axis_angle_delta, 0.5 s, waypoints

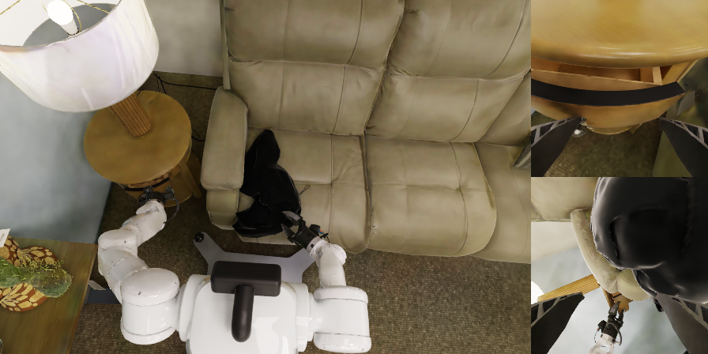R 346 -101 -9, 63 73 -28, -43 2 -90, 86. L 452 461 -57, 67 23 -71, 40 -91 8, 86. Camera 18 -29 1310, 37 1 -93, 7 -100 2

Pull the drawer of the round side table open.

left position: -3.2 -1.2 -0.1; rotation: -0.61 0.74 -0.27 0.2; gripper: 8.6
